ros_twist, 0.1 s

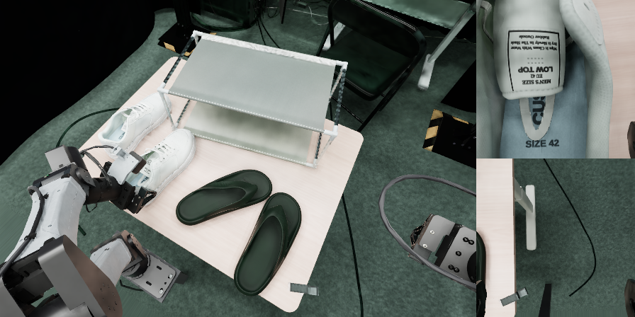R 275 -278 309, 45 -1 -89, -1 -100 0, 98. L 164 340 68, 57 -10 -82, -11 -99 5, 98. Camera 66 -26 713, 41 23 -88, 49 -87 0

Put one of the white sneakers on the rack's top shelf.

right_twist: {linear: {x: 0.000, y: 0.000, z: 0.000}, angular: {x: 0.00, y: 0.00, z: 0.00}}
right_gripper: {position: 0.098}
left_twist: {linear: {x: -0.004, y: -0.005, z: -0.004}, angular: {x: -0.04, y: 0.01, z: -0.02}}
left_gripper: {position: 0.098}
